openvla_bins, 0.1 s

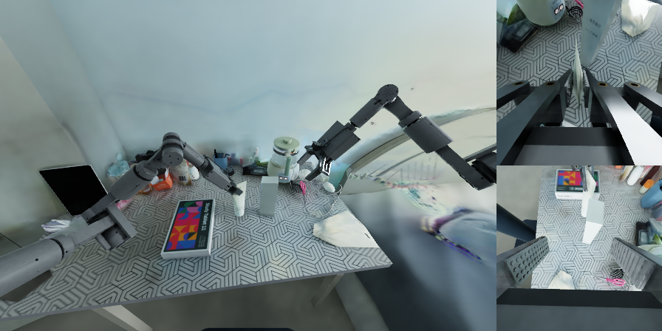R 198 21 614, -58 68 45, -7 -59 80, 81. L -43 100 682, 50 51 70, 47 51 -72, 13. Base. Camera 650, 0 -81 -58

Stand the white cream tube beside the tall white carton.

128 128 128 128 128 128 255 128 132 130 128 128 128 0 128 128 128
